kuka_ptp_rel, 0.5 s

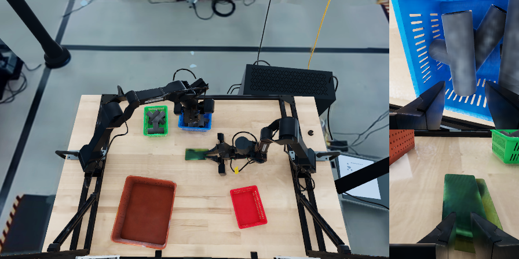R joints -11 126 27 81 -10 -3, 52 -37 26, 1 96 -28, 100 -1 1, 13. L joints 30 131 108 -46 5 125, 252 -6 67, 11 -35 -93, 12 93 -34, 35. Camera -297 13 1031, 43 0 -90, 1 -100 0

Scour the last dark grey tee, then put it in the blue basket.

R: PTP_REL {A1 -0.24, A2 -8.55, A3 0.40, A4 -11.63, A5 -0.22, A6 -1.01}
R: GRIP(18.2)
L: PTP_REL {A1 0.59, A2 -1.07, A3 4.92, A4 -6.67, A5 0.86, A6 -2.91}
L: GRIP(36.0)
